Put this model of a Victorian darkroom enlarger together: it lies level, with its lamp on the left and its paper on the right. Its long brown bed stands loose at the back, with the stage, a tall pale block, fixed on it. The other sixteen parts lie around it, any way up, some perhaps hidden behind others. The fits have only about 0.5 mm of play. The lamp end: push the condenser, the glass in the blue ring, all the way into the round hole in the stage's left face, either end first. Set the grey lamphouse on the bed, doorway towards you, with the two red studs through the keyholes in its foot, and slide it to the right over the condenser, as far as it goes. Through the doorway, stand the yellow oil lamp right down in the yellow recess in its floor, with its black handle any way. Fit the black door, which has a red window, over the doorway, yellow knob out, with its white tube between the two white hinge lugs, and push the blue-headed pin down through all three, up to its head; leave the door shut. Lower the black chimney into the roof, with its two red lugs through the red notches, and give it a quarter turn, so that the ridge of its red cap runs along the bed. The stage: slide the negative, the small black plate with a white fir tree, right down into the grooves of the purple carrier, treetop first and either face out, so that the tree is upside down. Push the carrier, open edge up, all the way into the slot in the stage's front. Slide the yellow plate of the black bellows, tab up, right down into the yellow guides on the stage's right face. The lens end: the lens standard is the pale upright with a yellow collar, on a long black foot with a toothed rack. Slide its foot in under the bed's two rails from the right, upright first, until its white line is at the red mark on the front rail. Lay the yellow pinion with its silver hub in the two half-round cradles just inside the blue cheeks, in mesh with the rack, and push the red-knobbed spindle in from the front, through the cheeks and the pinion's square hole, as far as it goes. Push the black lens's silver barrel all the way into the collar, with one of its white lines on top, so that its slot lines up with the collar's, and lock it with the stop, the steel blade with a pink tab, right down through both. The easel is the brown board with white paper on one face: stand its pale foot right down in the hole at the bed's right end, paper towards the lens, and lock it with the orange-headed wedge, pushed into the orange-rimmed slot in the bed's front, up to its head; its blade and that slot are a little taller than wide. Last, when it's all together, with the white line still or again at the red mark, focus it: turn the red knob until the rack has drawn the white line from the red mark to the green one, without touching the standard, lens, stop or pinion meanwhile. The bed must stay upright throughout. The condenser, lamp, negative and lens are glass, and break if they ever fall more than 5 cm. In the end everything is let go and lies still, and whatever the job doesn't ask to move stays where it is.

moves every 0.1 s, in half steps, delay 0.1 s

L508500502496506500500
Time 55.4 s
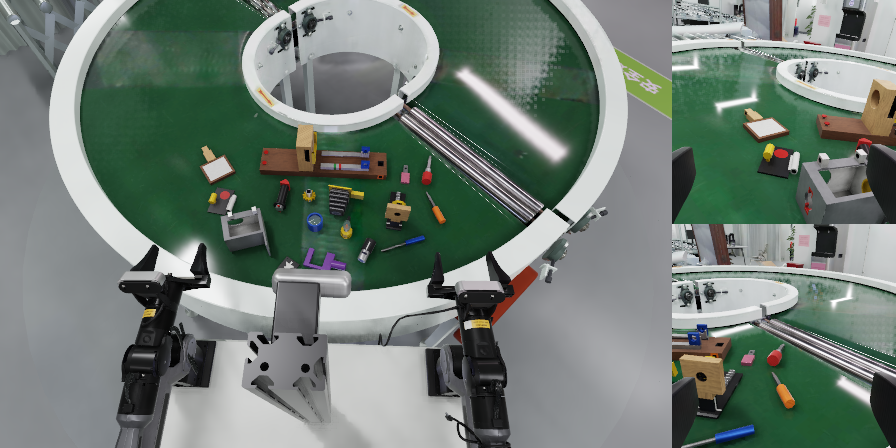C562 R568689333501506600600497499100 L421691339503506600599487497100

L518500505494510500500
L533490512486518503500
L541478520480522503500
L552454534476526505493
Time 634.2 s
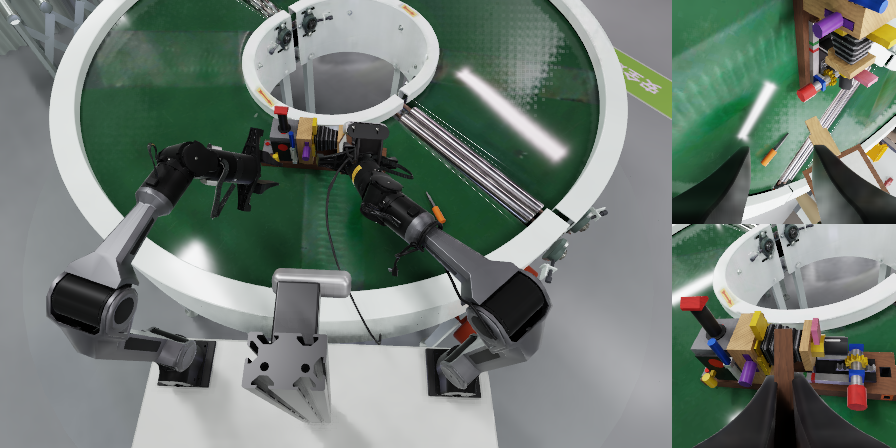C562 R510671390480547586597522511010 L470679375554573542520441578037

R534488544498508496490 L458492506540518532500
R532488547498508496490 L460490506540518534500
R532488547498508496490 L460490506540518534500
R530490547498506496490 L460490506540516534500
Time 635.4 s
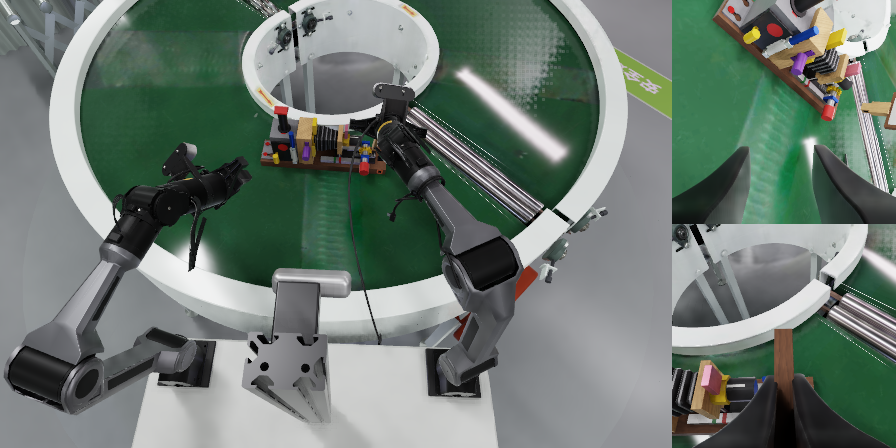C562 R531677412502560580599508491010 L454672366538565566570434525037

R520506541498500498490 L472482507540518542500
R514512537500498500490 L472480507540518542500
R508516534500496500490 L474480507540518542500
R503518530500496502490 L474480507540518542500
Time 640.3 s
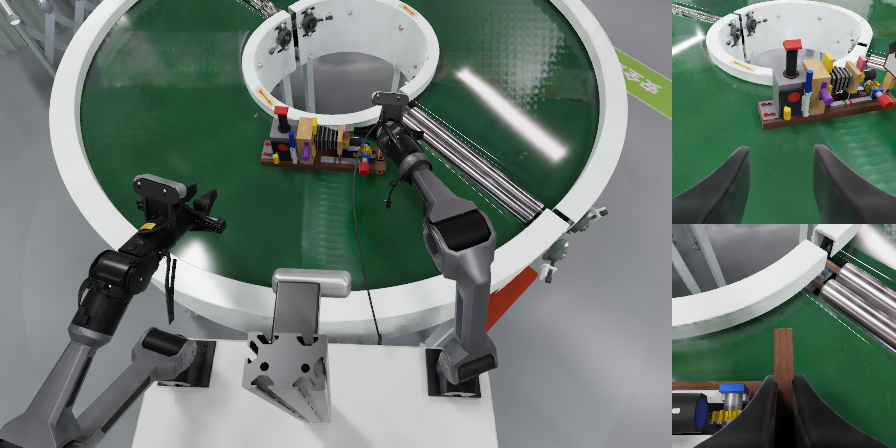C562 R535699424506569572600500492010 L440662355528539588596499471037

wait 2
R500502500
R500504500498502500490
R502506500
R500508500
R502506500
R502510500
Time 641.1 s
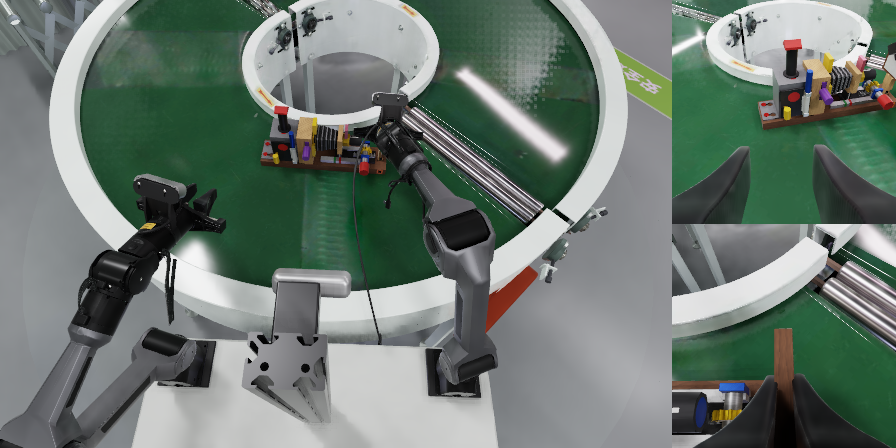C562 R535699424506569572600500492010 L440662355528539588596499471037

R502510500
R502508500
R502508500
R502510500
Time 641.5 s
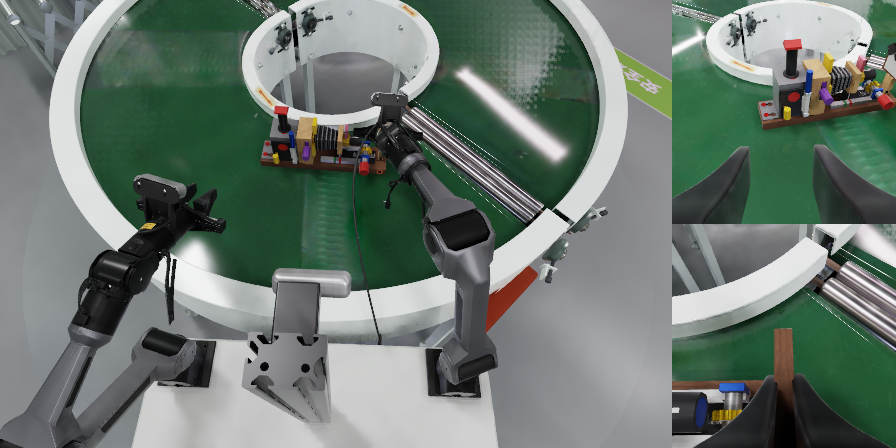C562 R535699424506569572600500492010 L440662355528539588596499471037

R502508500
R502508500
R502508500
R502508500
R502508500
R502506500
R502506500
R502506500
R502506500
R500506500
R502506500
R502506500
R500506500
R500506500
R502498500
R504492500
R504492500
R504494500
R504496500
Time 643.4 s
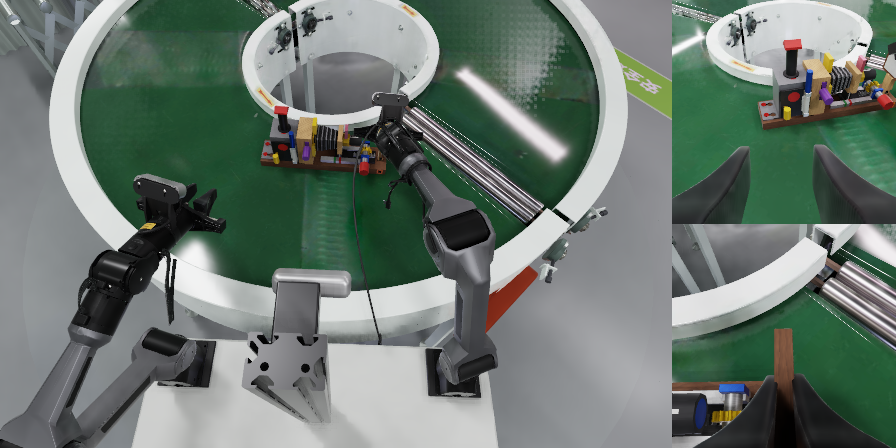C562 R535699424506569572600501491010 L440662355528539588596499471037

R504498500
R502500500
R502504500
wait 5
R502498500
R502496498
R504496498
R504496498
R506496498
R506498498
R506498498
R506498498
R506498498
R506498498
R506498498
R506498498
R506498498
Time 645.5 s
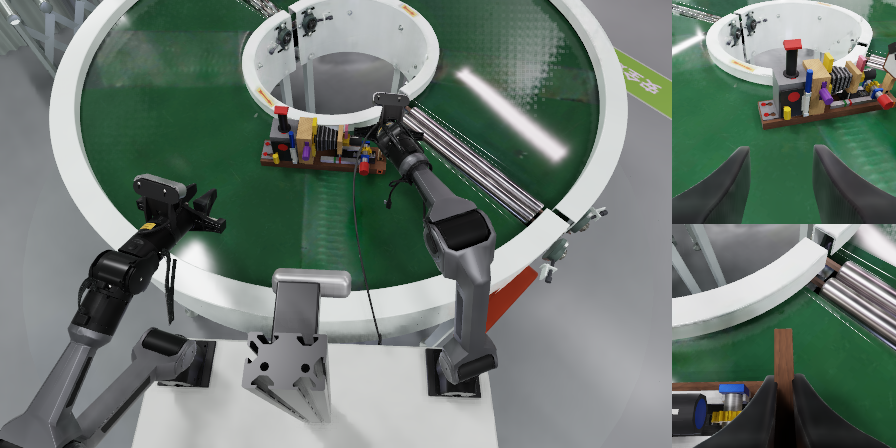C562 R535699424505569572600501491010 L440662355528539588596499471037

R504498498
R504494500
R502494500
R502494500
R502494500
R502494500
R502494500
R502494500
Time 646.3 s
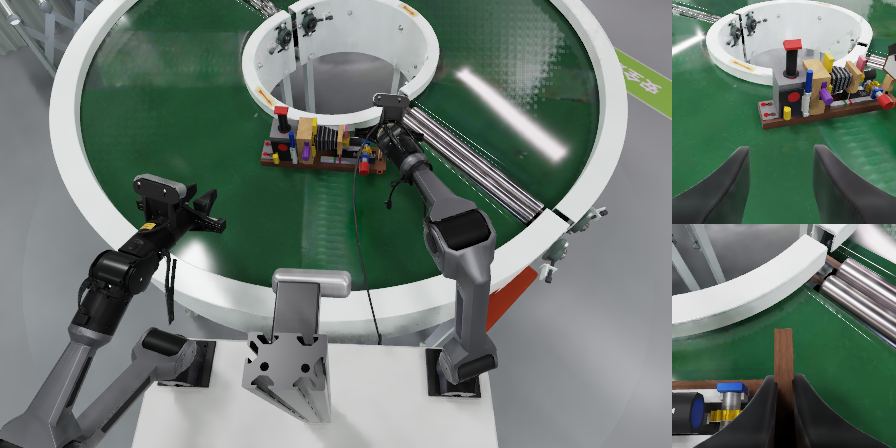C562 R535700424505569572600501491010 L440662355528539588596499471037

R500500500502502498509
R498504500
R496510500
R496514500
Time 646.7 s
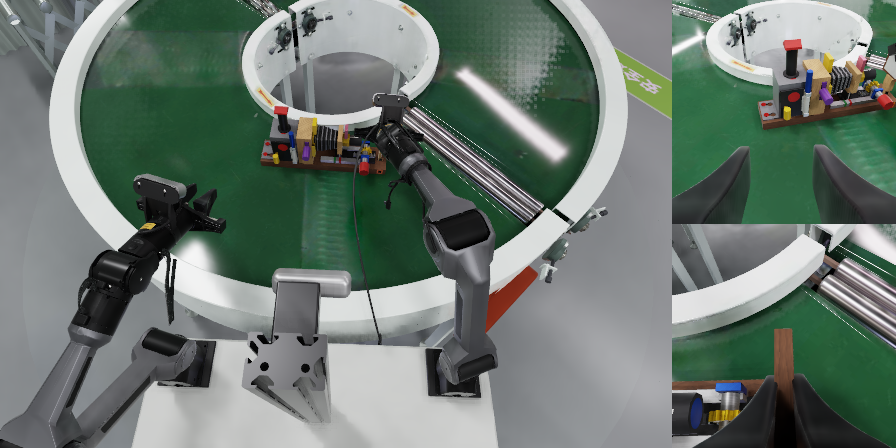C562 R535700424507569572600500490010 L440662355528539588596499471037

R496516502
R496518502
R496518502
R494518502
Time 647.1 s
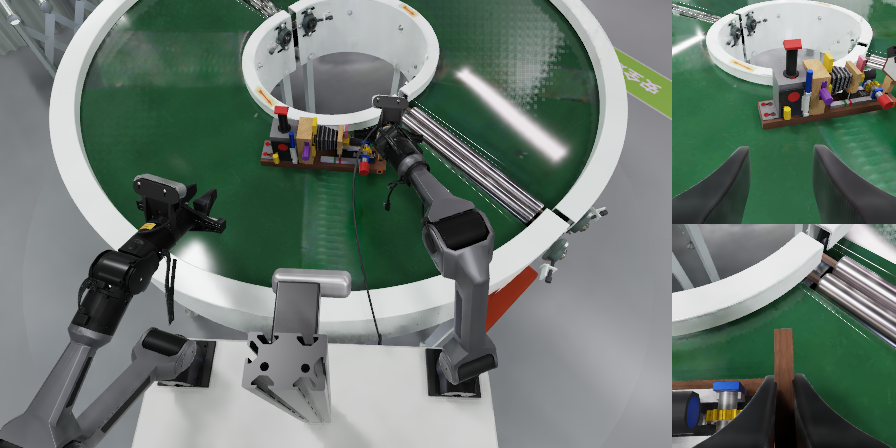C562 R536701424508569572599500490010 L440662355528539588596499471037

R494516502
R494514502
R494510502
R494508502
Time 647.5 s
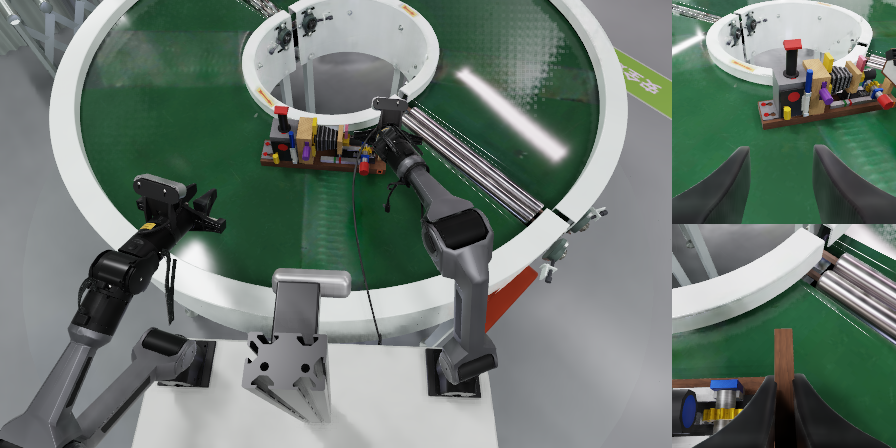C562 R535703424508569572599500490010 L440662355528539588596499471037

R496508502
R494506502
R496504502
R496502500
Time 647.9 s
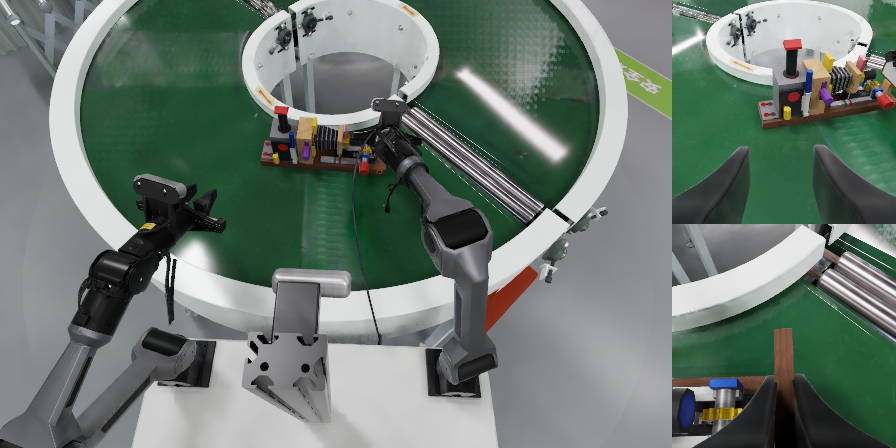C562 R535704424508569572599500490010 L440662355528539588596499471037

hold
hold
hold
hold
